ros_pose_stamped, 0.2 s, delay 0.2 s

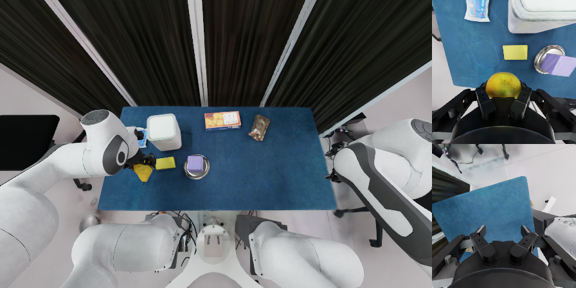R 304 -429 238, 1 1 -100, -98 18 0, 85. L 256 332 171, -19 -5 -98, 21 -98 0, 68. Camera 118 15 875, 36 1 -93, 7 -100 1
right_pose: {position: {x: 0.3035, y: -0.4293, z: 0.2384}, orientation: {x: -0.639, y: 0.769, z: 0.000, w: 0.004}}
right_gripper: {position: 0.0848}
left_pose: {position: {x: 0.2560, y: 0.3320, z: 0.1712}, orientation: {x: 0.989, y: 0.106, z: -0.099, w: 0.012}}
left_gripper: {position: 0.0678}

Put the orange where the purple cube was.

right_pose: {position: {x: 0.3037, y: -0.4290, z: 0.2384}, orientation: {x: -0.640, y: 0.768, z: 0.001, w: 0.005}}
right_gripper: {position: 0.0849}
left_pose: {position: {x: 0.2344, y: 0.3788, z: 0.1614}, orientation: {x: 0.985, y: 0.140, z: -0.097, w: 0.015}}
left_gripper: {position: 0.0500}
